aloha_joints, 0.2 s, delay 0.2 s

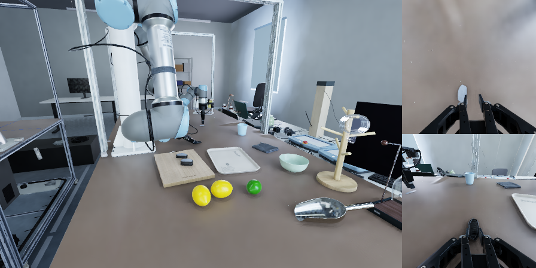R joints 4 -61 83 -53 39 71, 384 -65 16, 81 13 -57, 15 -99 -1, 29. L joints -48 -120 -79 -106 -122 -36, 575 326 47, 0 0 -100, -28 -96 0, 33. Camera 49 -1247 464, 29 91 -31, 95 -31 0
[-0.844, -2.099, -1.385, -1.842, -2.125, -0.633, 0.38, 0.068, -1.056, 1.457, -0.928, 0.677, 1.238, 0.33]

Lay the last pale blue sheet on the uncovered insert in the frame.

[-0.878, -2.052, -1.401, -1.865, -2.144, -0.562, 0.38, 0.068, -1.056, 1.457, -0.928, 0.677, 1.238, 0.00]
